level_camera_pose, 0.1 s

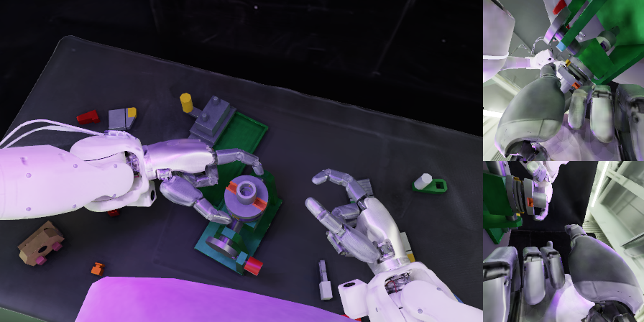R 111 591 198, -90 -13 42, -29 -54 -79, 46, tips -49 -66 202, -45 -119 202, -21 -75 99, -2 -79 92, 15 -87 82. L -7 646 215, 73 50 -47, 55 -1 84, 83, tips -60 52 200, -61 150 199, -20 75 102, 0 77 96, 19 83 84. Camera 796, 0 92 40, 100 0 0
R528648299410487542471446421046t500500500i500500500m500500500r500500500l500500500 L498661304573550453555499584083t500500500i500500500m500500500r500500500l500500500

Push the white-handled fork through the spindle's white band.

R528648299410487542471446421048i500501500 L494658307573550453555499584085
